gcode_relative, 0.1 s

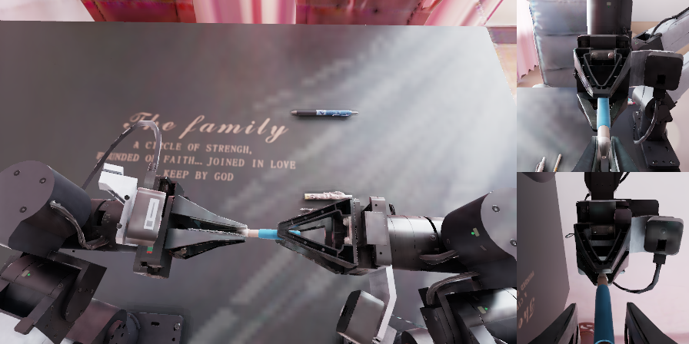R 132 -29 234, 1 100 0, 0 0 100, 31. L 131 32 237, 0 -100 0, -100 0 1, 9. Camera 59 -11 557, 41 6 -91, 7 -100 -3

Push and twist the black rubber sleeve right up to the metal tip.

T1 G91 G1 X0.0 Y0.0 Z-1.0 A-0.4 B0.0 C0.0 S25.6
T2 G91 G1 X0.0 Y0.0 Z0.0 A0.0 B0.0 C0.0 S0.0
